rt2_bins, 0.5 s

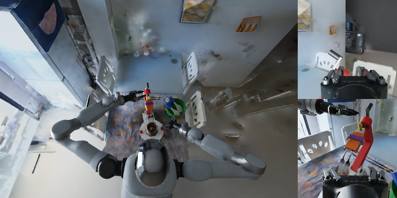R 398 -98 275, 58 70 -42, 75 -66 -5, 73. L 569 56 378, 45 -87 -17, -89 -46 2, 37. Camera -87 26 1425, 50 -1 -87, 3 -100 2

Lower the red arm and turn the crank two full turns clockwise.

0 103 79 120 118 128 197 71 143 130 139 112 189 156 145
